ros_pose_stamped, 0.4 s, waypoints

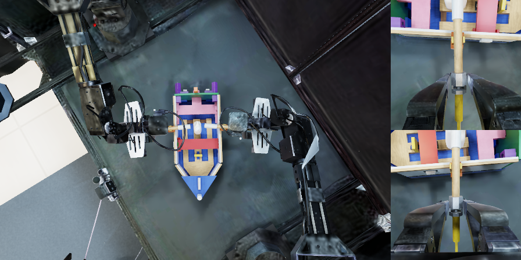R 158 -63 113, -31 24 -92, 57 82 2, 20. L -79 74 116, 37 -16 -92, -42 -91 -2, 19. Camera -4 -55 863, 5 8 -100, 85 -52 0
right_pose: {position: {x: 0.1580, y: -0.0627, z: 0.1125}, orientation: {x: -0.292, y: -0.935, z: -0.070, w: 0.189}}
right_gripper: {position: 0.0197}
left_pose: {position: {x: -0.0790, y: 0.0740, z: 0.1159}, orientation: {x: 0.955, y: -0.213, z: 0.203, w: 0.037}}
left_gripper: {position: 0.0193}

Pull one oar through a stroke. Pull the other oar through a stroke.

right_pose: {position: {x: 0.1609, y: -0.0568, z: 0.1201}, orientation: {x: -0.258, y: -0.958, z: -0.036, w: 0.119}}
right_gripper: {position: 0.0000}
left_pose: {position: {x: -0.0769, y: 0.0769, z: 0.1192}, orientation: {x: 0.962, y: -0.243, z: 0.119, w: 0.036}}
left_gripper: {position: 0.0000}
